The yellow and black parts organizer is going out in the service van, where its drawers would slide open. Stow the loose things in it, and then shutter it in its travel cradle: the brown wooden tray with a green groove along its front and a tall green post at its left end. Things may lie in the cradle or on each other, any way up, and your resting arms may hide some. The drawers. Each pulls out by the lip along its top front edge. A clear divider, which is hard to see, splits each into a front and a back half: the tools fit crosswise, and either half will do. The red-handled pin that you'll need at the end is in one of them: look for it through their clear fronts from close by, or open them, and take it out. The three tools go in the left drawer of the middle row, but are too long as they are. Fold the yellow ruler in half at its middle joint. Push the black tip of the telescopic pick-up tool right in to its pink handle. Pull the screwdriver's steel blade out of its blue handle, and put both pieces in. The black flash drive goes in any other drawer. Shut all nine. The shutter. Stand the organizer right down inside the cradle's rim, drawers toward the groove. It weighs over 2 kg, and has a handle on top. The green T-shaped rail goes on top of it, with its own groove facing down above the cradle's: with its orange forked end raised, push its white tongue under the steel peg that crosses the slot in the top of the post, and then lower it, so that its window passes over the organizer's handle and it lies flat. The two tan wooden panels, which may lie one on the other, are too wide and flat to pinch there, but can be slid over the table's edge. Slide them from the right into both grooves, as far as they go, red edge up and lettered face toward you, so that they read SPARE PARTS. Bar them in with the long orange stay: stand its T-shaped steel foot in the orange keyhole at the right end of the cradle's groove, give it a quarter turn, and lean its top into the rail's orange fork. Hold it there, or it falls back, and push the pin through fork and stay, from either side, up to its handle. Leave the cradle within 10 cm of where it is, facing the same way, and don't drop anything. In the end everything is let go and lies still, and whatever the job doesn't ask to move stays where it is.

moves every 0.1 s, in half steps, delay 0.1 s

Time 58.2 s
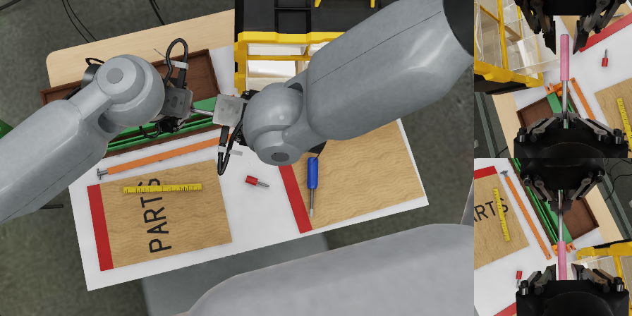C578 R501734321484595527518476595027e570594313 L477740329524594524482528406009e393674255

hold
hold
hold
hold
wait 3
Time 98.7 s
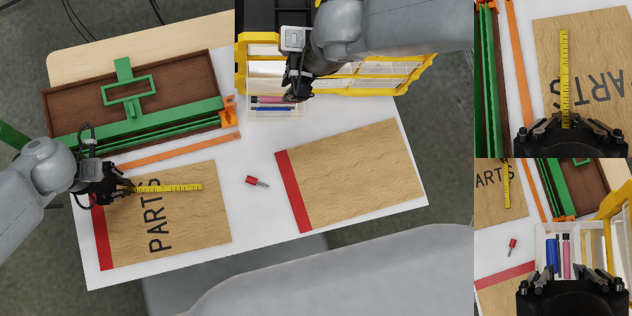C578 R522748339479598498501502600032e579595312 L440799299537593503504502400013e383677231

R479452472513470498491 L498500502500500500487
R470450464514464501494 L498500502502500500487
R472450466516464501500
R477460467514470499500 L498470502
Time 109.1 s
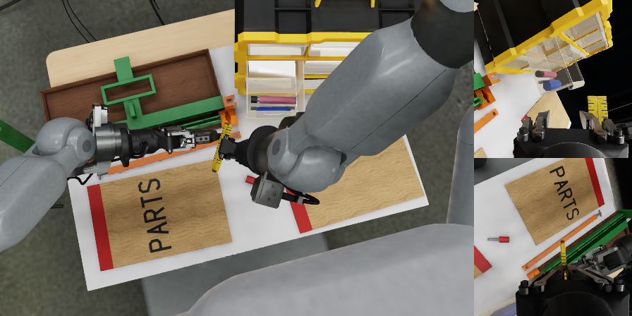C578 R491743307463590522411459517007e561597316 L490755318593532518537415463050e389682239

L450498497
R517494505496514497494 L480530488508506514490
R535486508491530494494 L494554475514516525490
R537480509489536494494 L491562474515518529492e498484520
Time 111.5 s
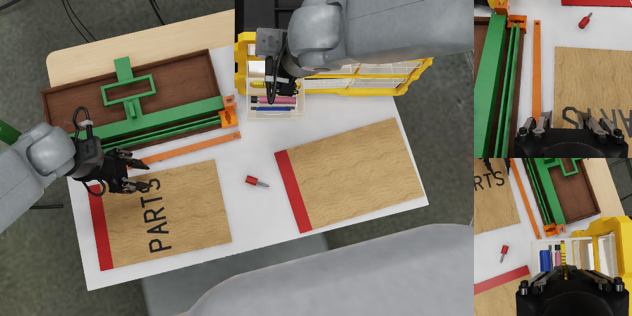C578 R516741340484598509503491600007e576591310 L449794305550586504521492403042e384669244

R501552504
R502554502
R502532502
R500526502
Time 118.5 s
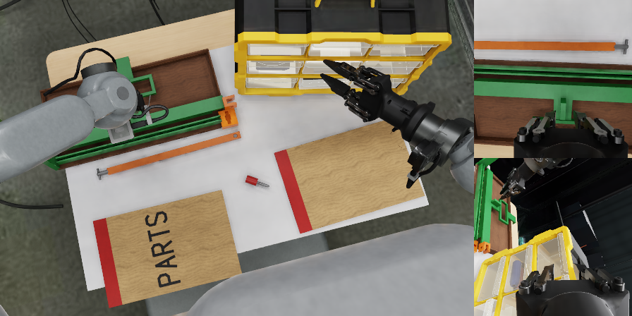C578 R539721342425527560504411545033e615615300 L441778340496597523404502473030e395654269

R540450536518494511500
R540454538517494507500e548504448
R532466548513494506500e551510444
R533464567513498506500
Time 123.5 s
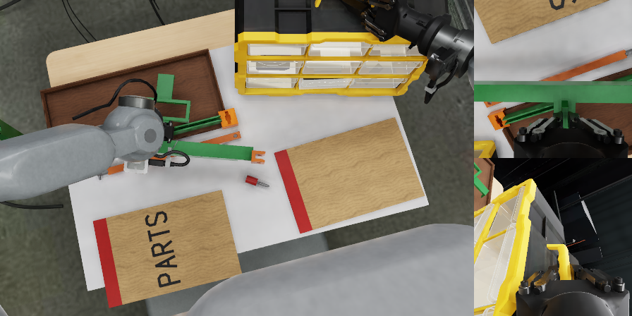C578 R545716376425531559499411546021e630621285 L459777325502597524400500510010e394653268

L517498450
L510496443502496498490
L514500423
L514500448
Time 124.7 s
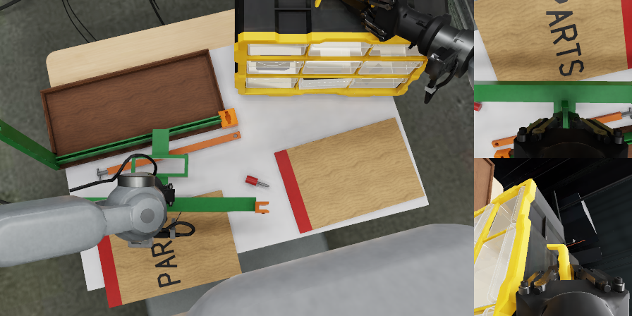C578 R545716376425531559499411546021e630621285 L459777295501597524400501501010e385659254

L498498477500496500490
L497500481
L499500484
L497498485500498498490
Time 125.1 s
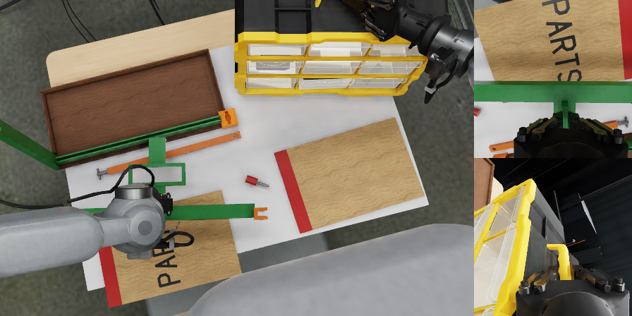C578 R545716376425531559499411546021e630621285 L458777290500597524400501498010e384660252

L499498486
L499500486500496498490
L500500490
L499498494
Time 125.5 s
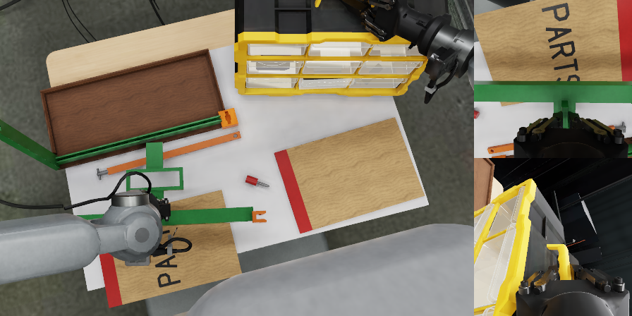C578 R545716376425531559499411546021e630621285 L457777287500597524400501496010e383660250

hold
hold
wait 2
R496492509502502500490
R492482519504502503490
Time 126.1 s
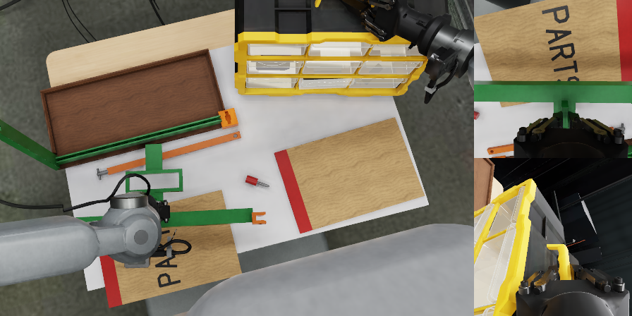C578 R545716376425531559499411546021e630621285 L457777287501597524400502496010e382659249

R489470526505500505490
R484460530507500505490
R482452531507500507490
R478446533508500510490
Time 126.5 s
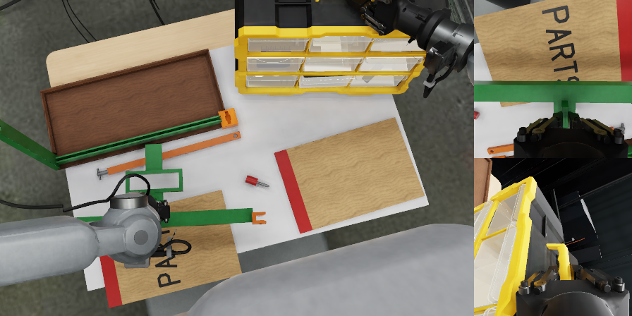C578 R545716379426532559499411546021e629620287 L457777287501597524400502496010e382659249

R477436528508500510490
R476426522508500510490
R470406517510500510490
R465392514510500512490
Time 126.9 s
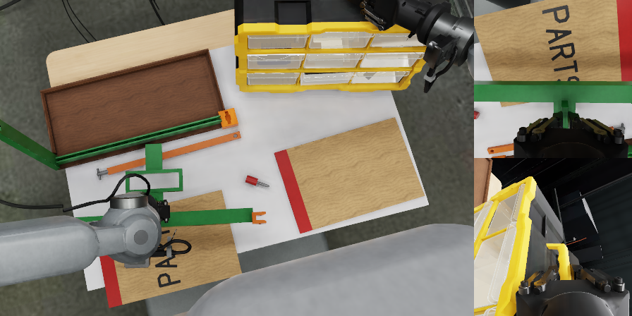C578 R544714380426533559497411546021e629619286 L457777287501597524400502496010e382659249

R455384512510498512490
R447382511510498512490
R436394505510496512490
R427404501510496512490
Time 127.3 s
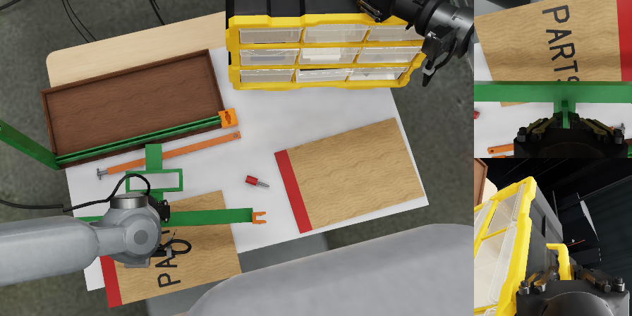C578 R539704379426533559497411546021e631616281 L457777287501597524400502496010e382659249

R414424495510494512490
R404434493510492510490
R423442496508492512490
R422446492508492512490
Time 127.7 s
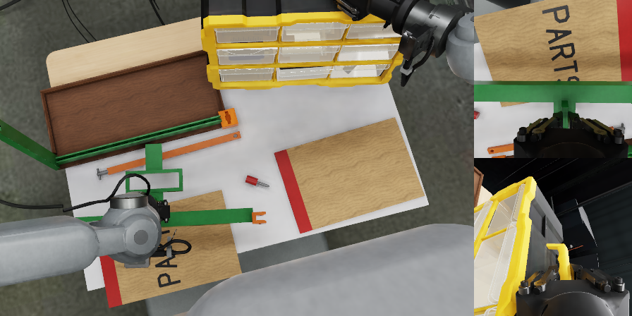C578 R529700377425532558497411545021e629614284 L457777287501597524400502496010e382659249

R418448495508496510490
R412446492508494510490
R407440487508492512490
R404442489508492512490
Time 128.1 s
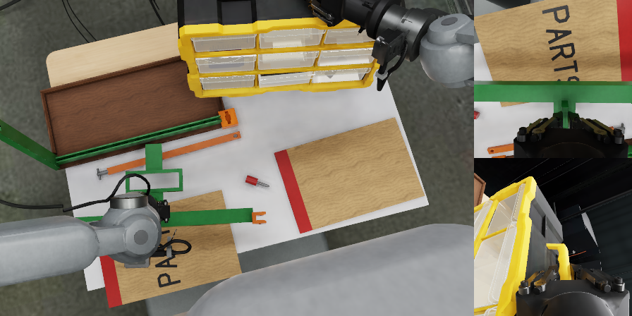C578 R518701374423533555495411545021e624612290 L457777287501597524400502496010e382659249

R403446486508492512490
R401446484508492512490
R399446484508490512490
R399444484508490512490
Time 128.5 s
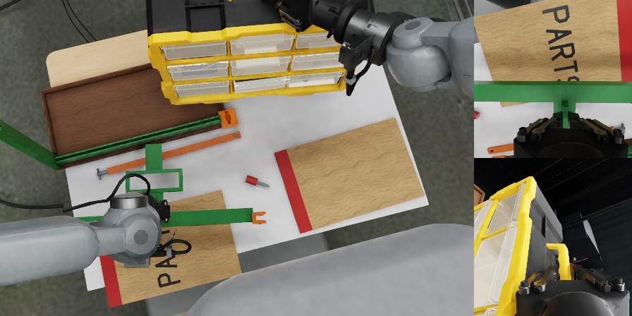C578 R502700371421532553494411545021e616611298 L457777287501597524400502496010e382659249

R426444491508494512490
R426444491508494512490e463488524
R416446491506494509490e454488530
R401446484508492510490
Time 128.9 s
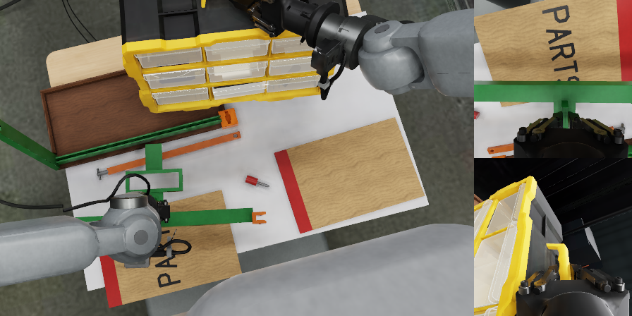C578 R491701368420532551493411545021e608610304 L457777287501597524400502496010e382659249

R421440488508492512490
R423444486506492513490
R418446491506494511490
R405446487508492512490
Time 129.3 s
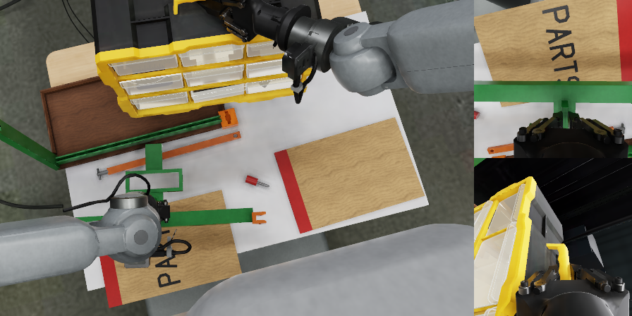C578 R480701365418532548491411545021e600610309 L457777287501597524400502496010e382659249

R425440490508494512490
R425440490508494514490
R418444491508494512490
R407444487508492512490
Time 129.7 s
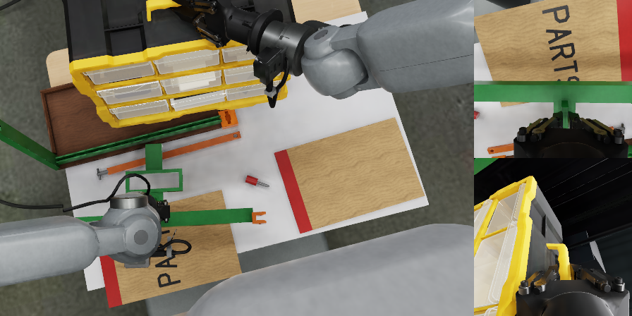C578 R470700362417532546491411545021e593611313 L457777287501597524400502496010e382659249

R401438484508492514490
R401438484508492514490
R413442486508494512490
R413442488506494511490
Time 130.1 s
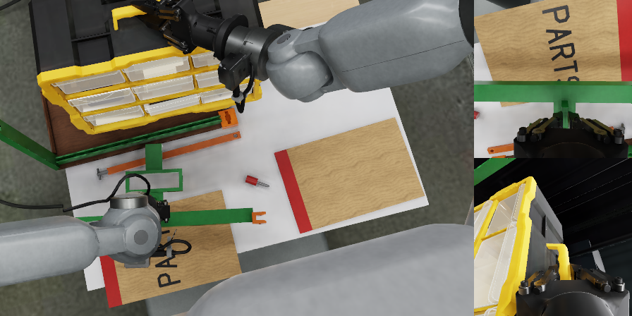C578 R454700358415532543489411544021e582613318 L457777287501597524400502496010e382659249

R408442490506494513490
R426440491508494514490
R433440490508494512490e460490505
R432442496506496511490e457488504
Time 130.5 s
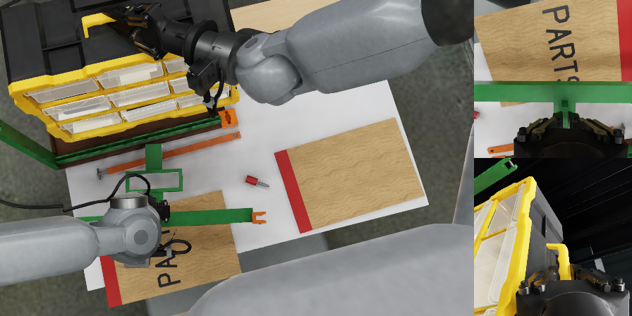C578 R442700355414532540488411544021e573614320 L457777287501597524400502496010e382659249

R432440496508496512490
R436436493508494514490
R448442497506496513490
R459450503506498513490
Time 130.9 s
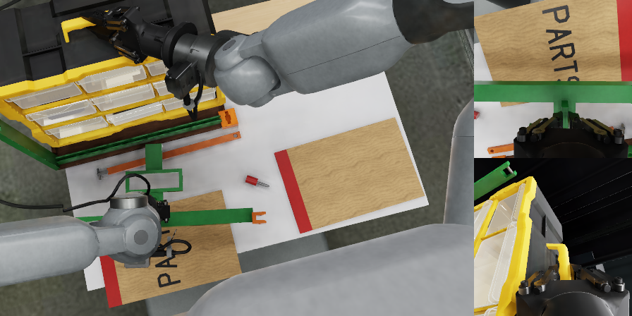C578 R434700353413532539487411544021e566615321 L457777287501597524400502496010e382659249

R467458504506498511490
R471462505506498511490
R475462506506498511490
R479462506506498513490
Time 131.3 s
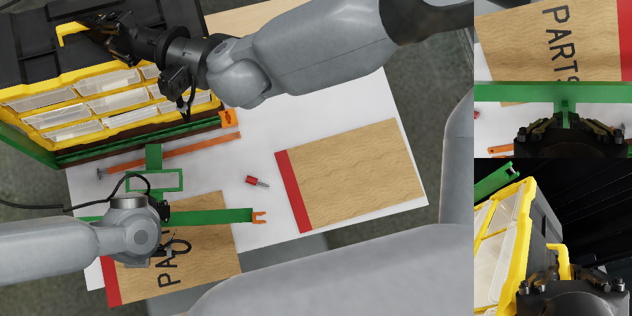C578 R432703353413532538486411544021e563617322 L457777287501597524400502496010e382659249

R480462509506500513490
R481464507506500511490
R479460504506498511490
R481458507506498511490e508512501
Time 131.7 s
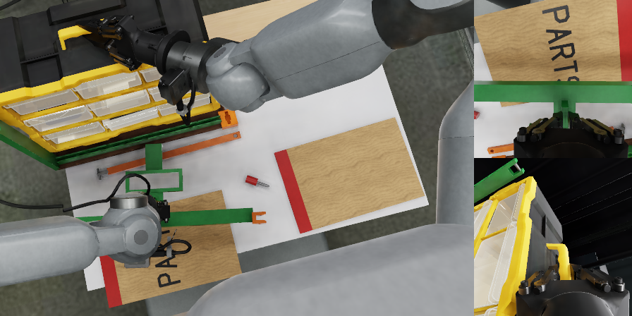C578 R432706353413532538487411544021e562619322 L457777287501597524400502496010e382659249

R480454509506500513490e510512502
R480454511506500513490
R480450511506500513490
R478448510508500514490
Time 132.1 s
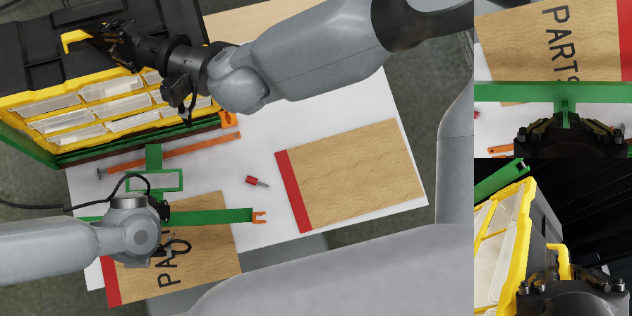C578 R432710353413532538486411544021e562622323 L457777287501597524400502496010e382659249

R478450508506498513490
R479452506506498511490
R479454506506498511490
R479458506506498511490e506510501
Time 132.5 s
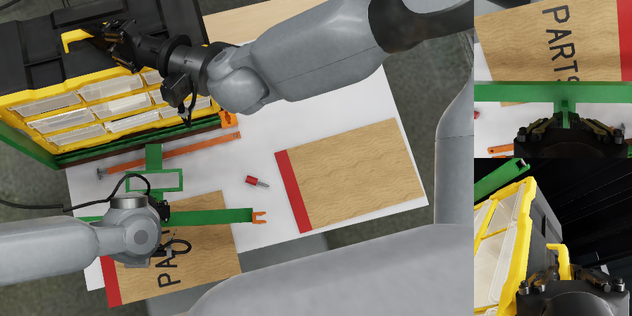C578 R432711353413532538487411544021e562624323 L457777287501597524400502496010e382659249

R482466499504500509490e506512501
R487476492503500509490
R493484482501498506490
R497490481
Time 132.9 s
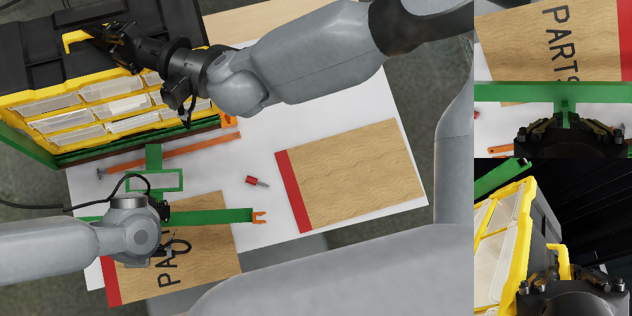C578 R432712353413531539488411543021e562626323 L457777287501597524400502496010e382659249

R497494481502498502490
R499496484
R499494486
R501494494500498502490
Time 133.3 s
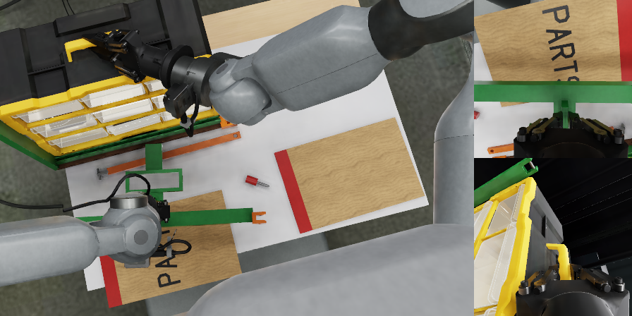C578 R433713350413531539487411543020e563627323 L457777287501597524400502496010e382659249

R503498494
R505500495
R509504496500500500490
R509504497
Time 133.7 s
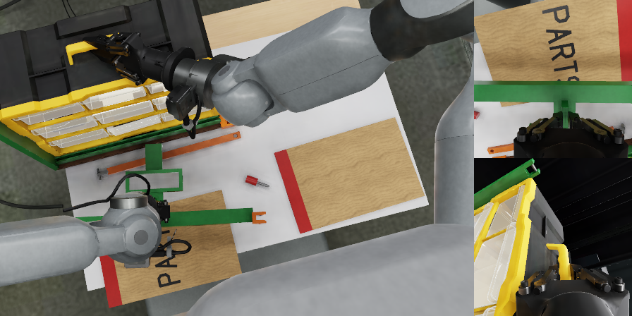C578 R433714349413531538487411543020e563627323 L457777287501597524400502496010e382659249

R506502501
R506502501
R506502501
R506502501
R506502501
R506502501
R506502501
R506502501
R504502501
R504502501
R504502501
R504502501
R504502501
R504502501
R504502501
R504502501
R504502501
R504502501500500498514
R504502501500500498512
R504500501498500500510
